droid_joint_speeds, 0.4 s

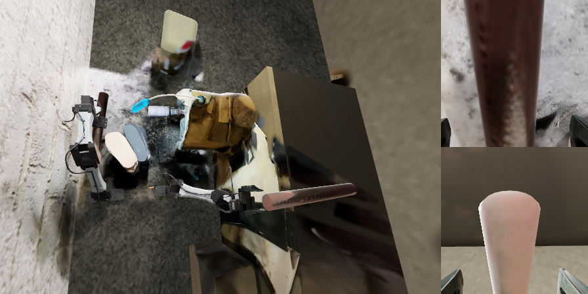R joints -106 81 96 62 -4 16, -59 -442 742, 0 -24 97, -100 0 0, 71. L joints 8 128 113 -74 0 12, 433 253 82, 1 0 -100, -7 -100 0, 85. Camera 13 -28 1336, 21 -40 -89, -8 -92 39

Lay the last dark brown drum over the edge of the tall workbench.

[0.00, 0.00, 0.00, 0.00, 0.00, 0.00, 0.27, -0.01, 0.13, -0.12, 0.15, -0.02, 0.01, 0.13]
